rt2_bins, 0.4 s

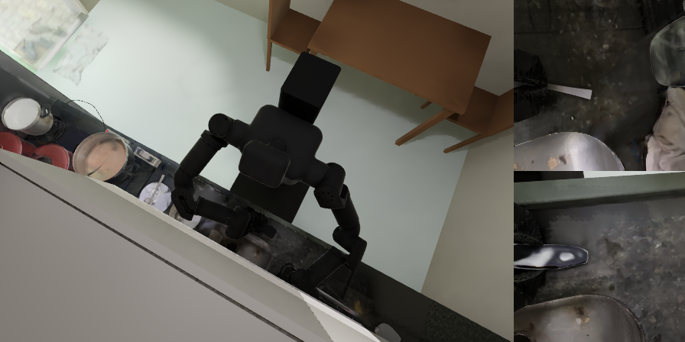R 247 88 15, 5 29 -96, 99 -17 0, 30. L 495 287 17, 41 2 -91, -19 -98 -11, 0. Camera 280 71 1357, -22 -12 -97, -47 88 0

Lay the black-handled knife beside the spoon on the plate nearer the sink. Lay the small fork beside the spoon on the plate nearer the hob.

0 127 128 135 128 129 128 255 128 128 135 128 128 128 255
